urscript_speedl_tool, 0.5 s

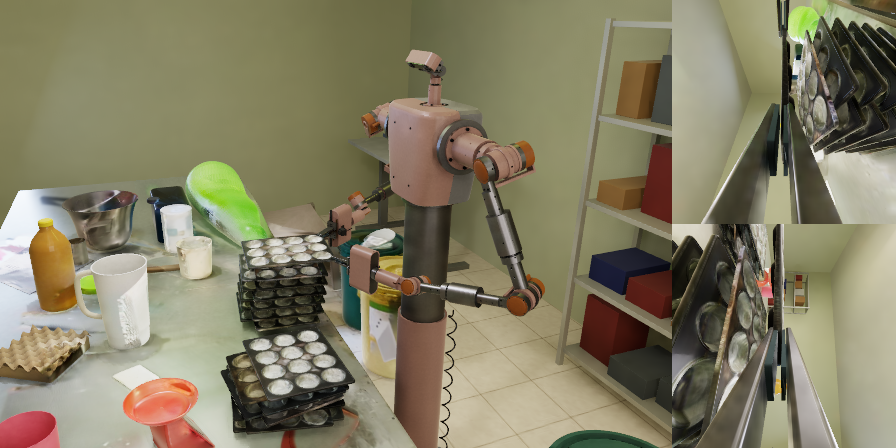R -52 768 1982, -57 2 -82, 1 -100 -3, 3. L 1 774 1788, -75 -3 66, -2 100 3, 3. Camera 1035, 0 34 94, 100 0 0

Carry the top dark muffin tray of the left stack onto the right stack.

speedl(in_tool([-0.066, -0.009, -0.061, -0.02, -0.04, -0.02]), a=5) # right
rq_move(255) # right
speedl(in_tool([0.048, 0.014, 0.074, 0.04, 0.03, 0.02]), a=5) # left
rq_move(255) # left
